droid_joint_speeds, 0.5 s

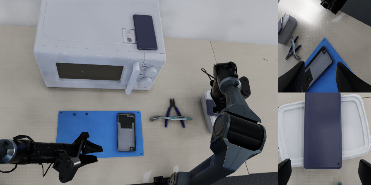R joints -21 103 -71 -27 60 90, 298 -513 140, -7 -41 -91, -99 15 1, 89. L joints -48 103 -22 49 -55 46, 122 -34 111, 0 -90 -44, -54 37 -76, 41. Camera -5 -10 867, 41 -22 -88, -8 -98 21

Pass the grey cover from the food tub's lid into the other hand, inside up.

[-0.04, 0.11, 0.11, -0.08, -0.21, 0.10, 0.11, 0.00, 0.00, 0.00, 0.00, 0.00, 0.00, 0.58]
